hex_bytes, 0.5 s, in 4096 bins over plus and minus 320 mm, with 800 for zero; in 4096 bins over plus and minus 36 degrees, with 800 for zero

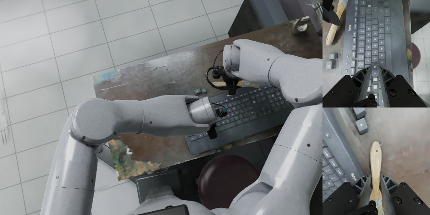R 275 971 334, 12 99 0, 3 0 100, 17. L 183 948 174, 32 94 11, 33 0 -94, 16. Camera 990, 0 97 24, 100 0 0

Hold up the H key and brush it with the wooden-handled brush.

8038018138008008009AC800800800800800800FFF
